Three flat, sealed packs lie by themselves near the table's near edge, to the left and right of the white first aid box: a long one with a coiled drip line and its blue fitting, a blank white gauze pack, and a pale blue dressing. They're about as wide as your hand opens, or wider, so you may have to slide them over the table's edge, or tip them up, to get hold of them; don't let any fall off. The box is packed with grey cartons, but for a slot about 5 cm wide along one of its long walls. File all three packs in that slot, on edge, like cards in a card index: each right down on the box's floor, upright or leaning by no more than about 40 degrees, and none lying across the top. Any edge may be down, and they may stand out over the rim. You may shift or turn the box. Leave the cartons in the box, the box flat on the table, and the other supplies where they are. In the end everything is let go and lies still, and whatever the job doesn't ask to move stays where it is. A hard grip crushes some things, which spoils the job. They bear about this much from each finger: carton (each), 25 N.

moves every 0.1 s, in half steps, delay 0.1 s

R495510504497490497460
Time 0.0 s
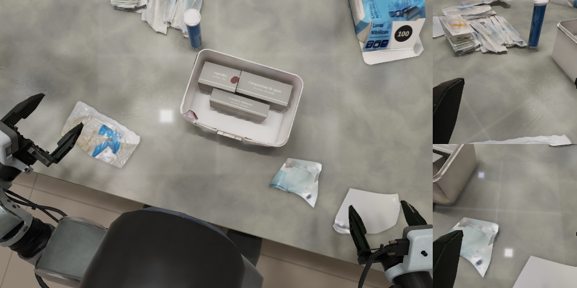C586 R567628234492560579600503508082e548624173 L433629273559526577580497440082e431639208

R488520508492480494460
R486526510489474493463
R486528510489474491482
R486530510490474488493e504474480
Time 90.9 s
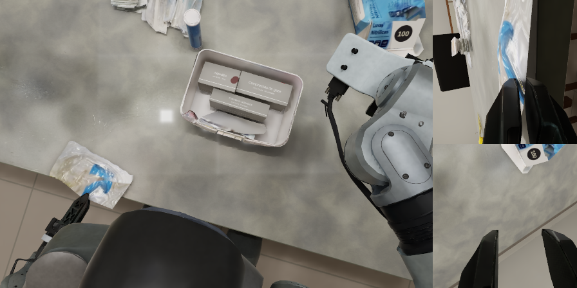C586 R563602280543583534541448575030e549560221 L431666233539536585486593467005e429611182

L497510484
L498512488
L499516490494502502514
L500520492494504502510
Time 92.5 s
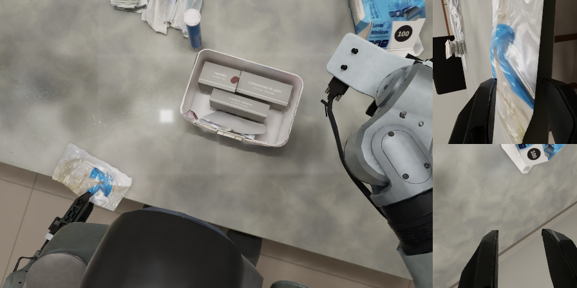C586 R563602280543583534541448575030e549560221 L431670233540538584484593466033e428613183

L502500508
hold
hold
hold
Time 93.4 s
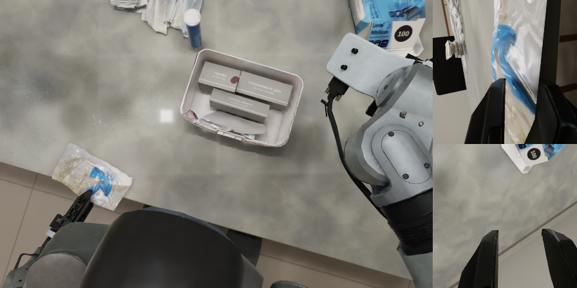C586 R563602280543583534541448575030e549560221 L431670234540537584485593467015e428613184

L501498498498500501491
L500500494496500501492
L500494494496500501493
L498490494496500501493
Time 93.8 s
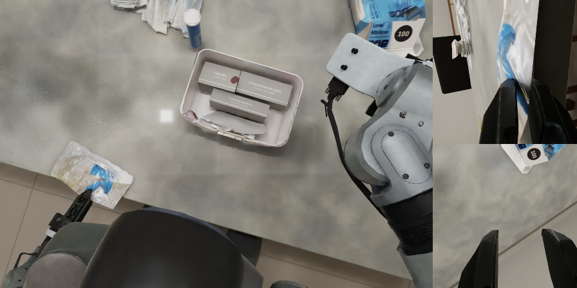C586 R563602280543583534541448575030e549560221 L431668235540535585485594469008e428612183

L498464494
L498442494
L506432521
L516434554
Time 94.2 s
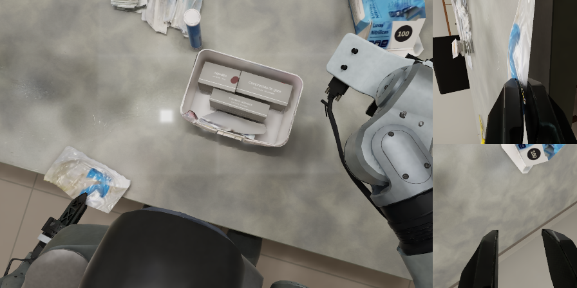C586 R563602280543583534541448575030e549560221 L431662234539539583483592464003e429607181

L515452550506500498500
L508474527
L500490508
L499494502
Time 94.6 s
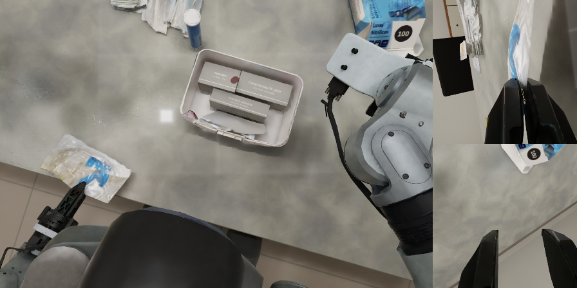C586 R563602280543583534541448575030e549560221 L433656240540539583483592465003e428603181

L499494502
L501494502
L501494502
L501496502
hold
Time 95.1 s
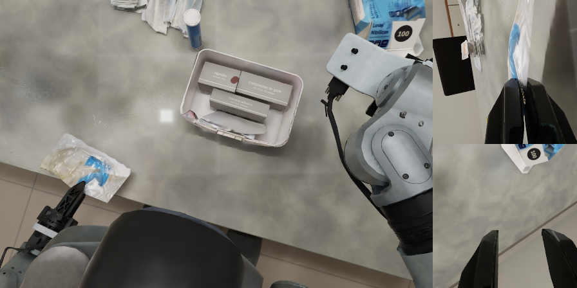C586 R563602280543583534541448575030e549560221 L433656240540538583484592466003e428603181

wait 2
L507496508505506496497
L515494516508512493497
L523494522510518493497
L523498520508520493497
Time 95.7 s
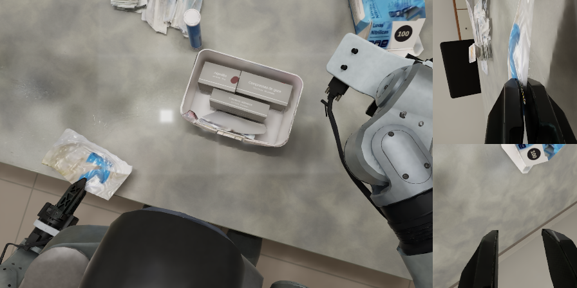C586 R563602280543583534541448575030e549560221 L435654243544533583485594470003e427604182

L525498520508520493497
L524498518509520495497
L526496517509520495497
L527496519509520495497
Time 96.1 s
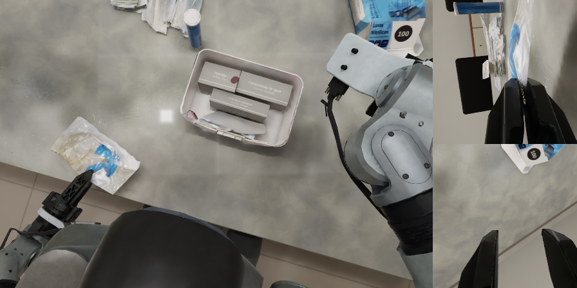C586 R563602280543583534541448575030e549560221 L438653247555526580486597479003e424607185

L518498511505514496497
L518498511506514498497
L520496513506516498497
L527494519510520497497
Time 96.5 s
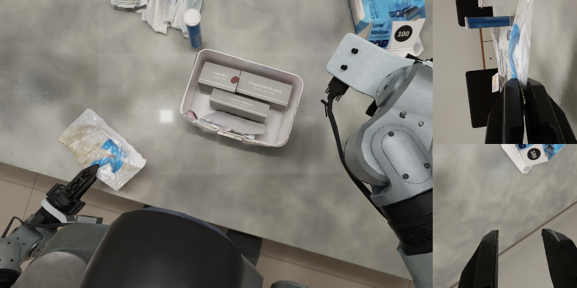C586 R563602280543583534541448575030e549560221 L442651249562521576486598485003e422609188

L527492519510520497497
L520496513508514498497
L520496511506514500497
L523494514508518500497
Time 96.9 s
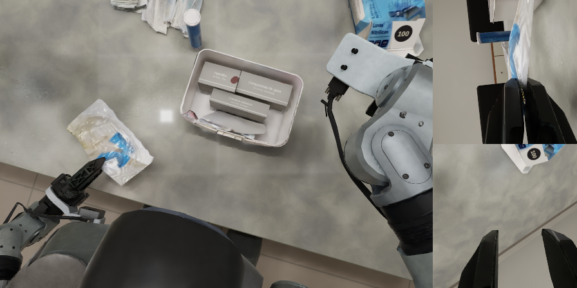C586 R563602280543583534541448575030e549560221 L445650252569515571487599492003e419611191

L528490517511520501497
L530488516510520499497
L524492512508516500497
L524492512509516502497
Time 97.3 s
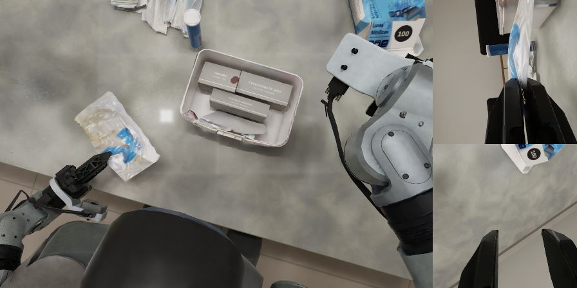C586 R563602280543583534541448575030e549560221 L449648255576511565487599499003e418613194

L527490513509518502497
L530486516511520503497
L530486516511522503497
L522490512509516502497
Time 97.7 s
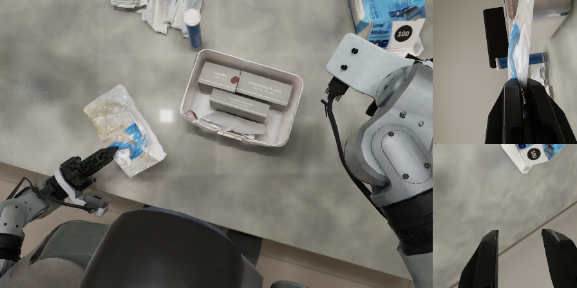C586 R563602280543583534541448575030e549560221 L453646258581508558486599506003e416615198

L524490510509516503497
L526488511511516503497
L531486514512520505497
L529486514512520505497
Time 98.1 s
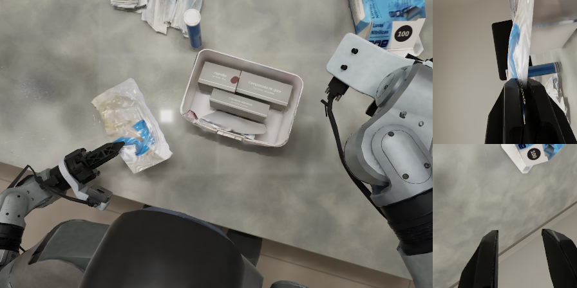C586 R563602280543583534541448575030e549560221 L457644260586505551486598513003e414616202

L524490510509516503497
L534480515514522506497
L546472522522530510498
L557464525527536513497
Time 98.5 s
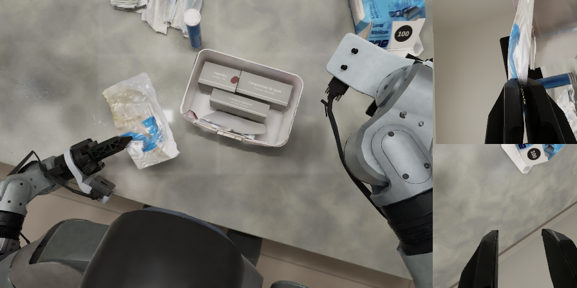C586 R563602280543583534541448575030e549560221 L461641262591505541485596522003e413617207

L557464523525536513498
L556464521525534515497
L554464519526534517498
L553464518526532517498
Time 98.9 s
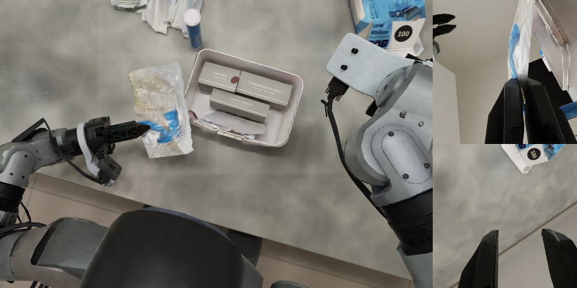C586 R563602280543583534541448575030e549560221 L471635266597508521483590540003e411617220

L553464516527532519497
L550466514525530522497
L550466512526530524497
L547468511524530524497
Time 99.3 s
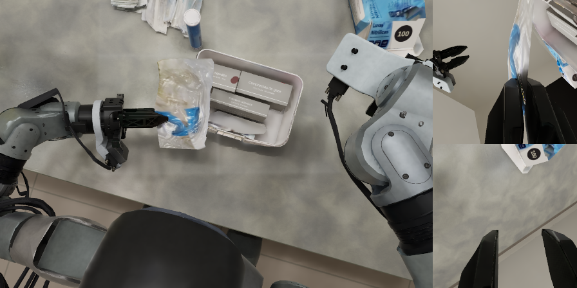C586 R563602280543583534541448575030e549560221 L480629269598518504483580558003e411613233

L545472510524528524497
L539478511523524527497
L537480512523524527497
L534484511521522529497
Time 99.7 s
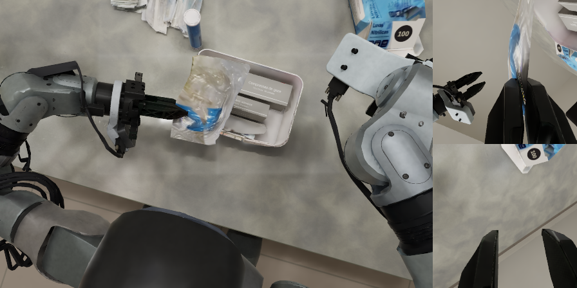C586 R563602280543583534541448575030e549560221 L489622270594532490486566574003e416607246

L533488511522522531497
L528494508523520535497
L525492513525520534497
L523492514525518534497
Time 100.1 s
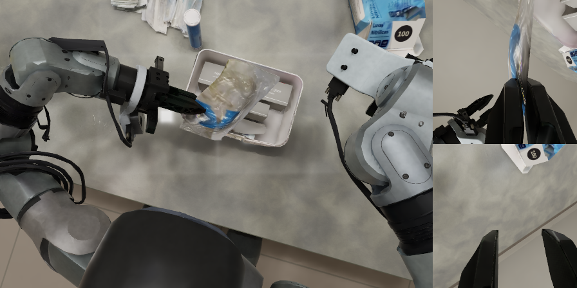C586 R563602280543583534541448575030e549560221 L496618271585549480490552585003e425604258

L520492517526516532497
L511494516519508523497e532454522
L511492517521508523497e532448516
L518486518524512524497
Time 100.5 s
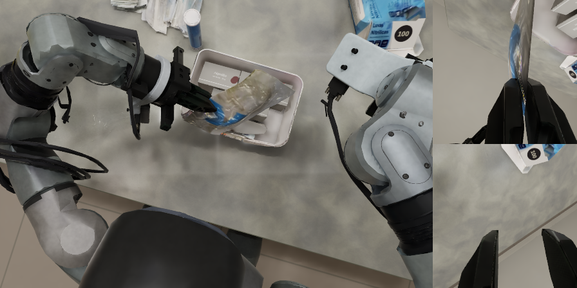C586 R563602280543583534541448575030e549560221 L499617271573565478492540591003e435598266

L525486515529518527497
L518492518530516531497
L516492518532516532497e551434502
L515494521532514532497e548430494
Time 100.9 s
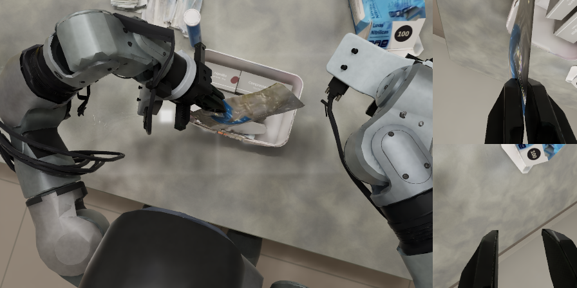C586 R563602280543583534541448575030e549560221 L503616271558578478500527596003e444590269

L513500521531514533497
L514502519530516531497
L511502522531514528497
L507500523530512524497
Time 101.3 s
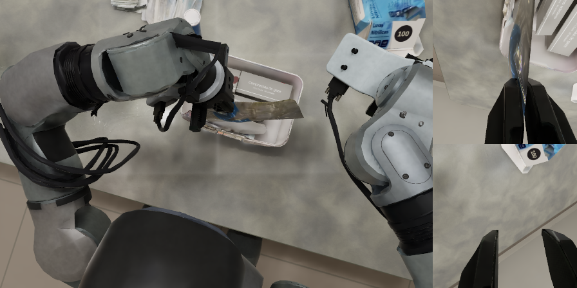C586 R563602280543583534541448575030e549560221 L505618271538591483509514599003e453580268

L506496521526508517497e525456480
L506494519522508512497
L505496515518506511497
L506496513517508509497
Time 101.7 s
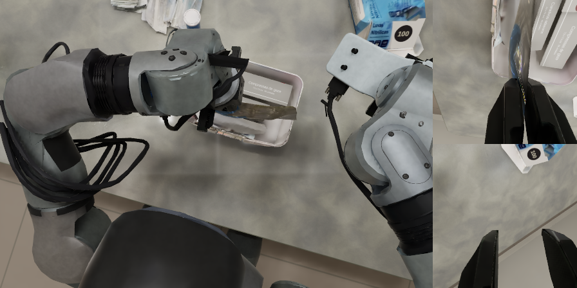C586 R563602280543583534541448575030e549560221 L505621272524597490515506599003e458575266

L508492519521506508497
L506488519521504506497e514466477
L505488517521504506497e513464475
L505490515516504506497
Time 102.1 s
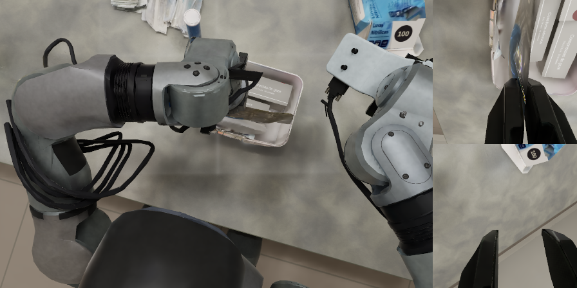C586 R563602280543583534541448575030e549560221 L505623272516599495520502598003e461573264

L505496515514504506497
L507492517516504504497
L508488521520504503497
L506488521520504503497e513470475
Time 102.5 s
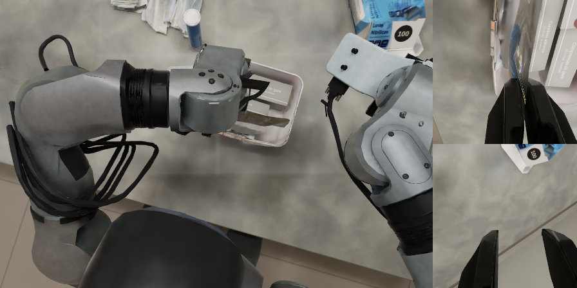C586 R563602280543583534541448575030e549560221 L505625271509600497523501597003e464571263

L506488519520506504497e516466470
L506486515513502500497
L507486517510500499497
L508480519511498495497
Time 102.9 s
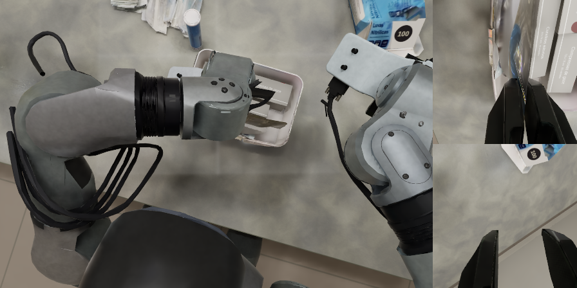C586 R563602280543583534541448575030e549560221 L504626272505600500526499596003e466568260

L510478518513498494497
L510478518513498494497
L509478516511500495497
L508482514509500495497
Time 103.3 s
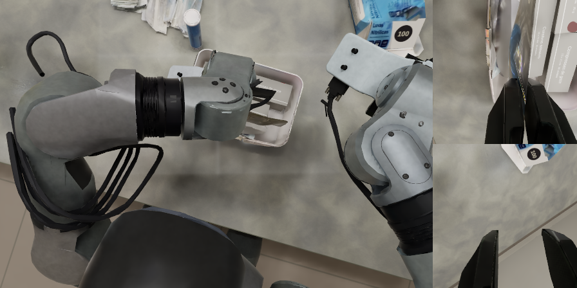C586 R563602280543583534541448575030e549560221 L505626272505600502526496596003e466568260

L505490511505500496497
L502494508
L499496504
hold
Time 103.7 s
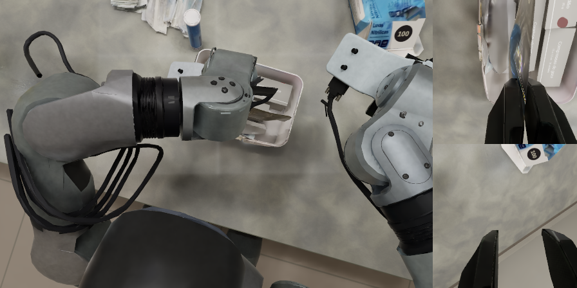C586 R563602280543583534541448575030e549560221 L506624274507600505526493596003e466567259

hold
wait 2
L499512498
L499524496502500499497
L500534492
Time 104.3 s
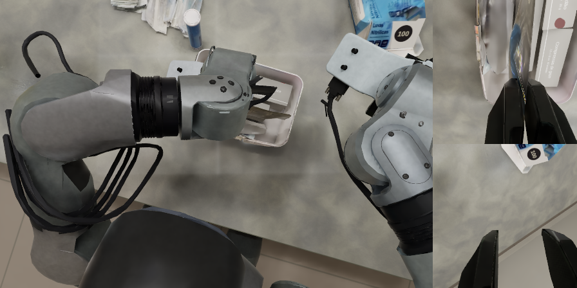C586 R563602280543583534541448575030e549560221 L505625274507600506526492596003e466567260

L498536488500500500497
L499534490e504506505
L498534488500500500497e503506503
L498536488
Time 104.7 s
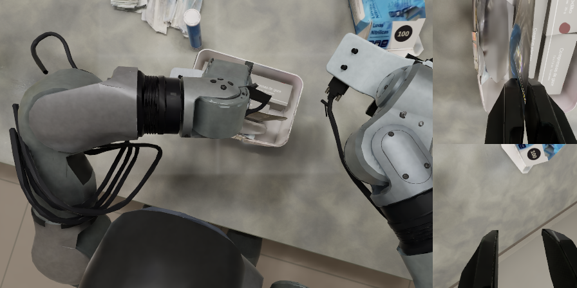C586 R563602280543583534541448575030e549560221 L505630274508599508525490596003e466570261

L498528488
L500528492500502500497
L501532496
L500538494
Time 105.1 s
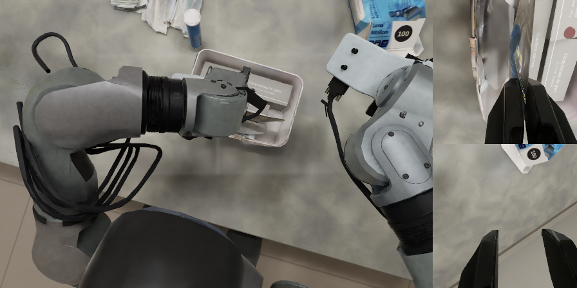C586 R563602280543583534541448575030e549560221 L505635274508599509525489596003e466571262

L503534495500502500497
L502530493
L500528494
L500528494
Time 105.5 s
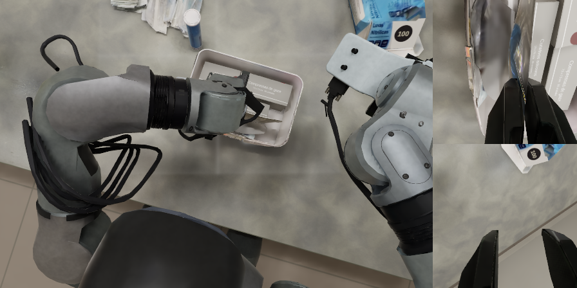C586 R563602280543583534541448575030e549560221 L505640274509599510525488596003e467574264

L500526494
L502524491501502502497
L500520494
L502520491
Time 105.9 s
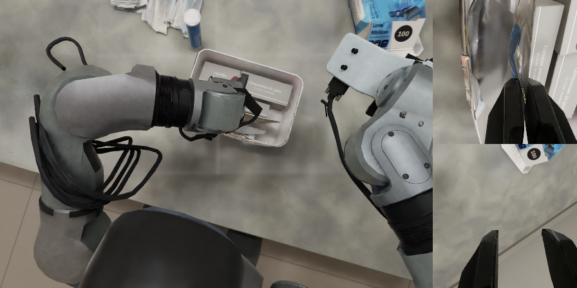C586 R563602280543583534541448575030e549560221 L505644274509599511525487596003e467577265

L500518492
L500514492
L500512492
L499514490
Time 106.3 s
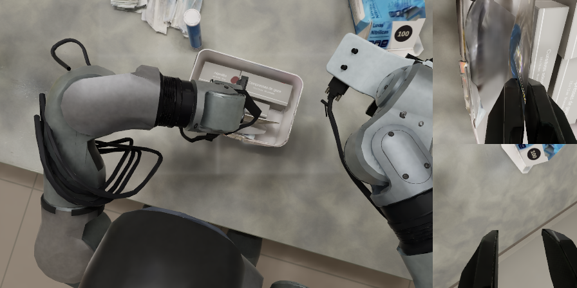C586 R563602280543583534541448575030e549560221 L505646274509599512525486596003e468578266

L499516490
L501516489
L501514489
L501514489
